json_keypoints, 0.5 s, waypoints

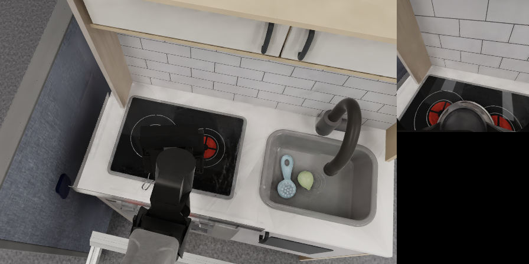R 377 30 127, 87 24 -44, 26 -97 -2, 59. Camera 156 -70 816, 35 8 -93, 21 -98 0
{"arm": {"points": [273.5, 1.0, 179.7, 367.2, 68.1, 127.9, 387.6, -8.4, 126.1]}}

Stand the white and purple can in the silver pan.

{"arm": {"points": [278.6, -1.5, 163.6, 376.4, 61.4, 119.1, 394.8, -2.2, 118.9]}}
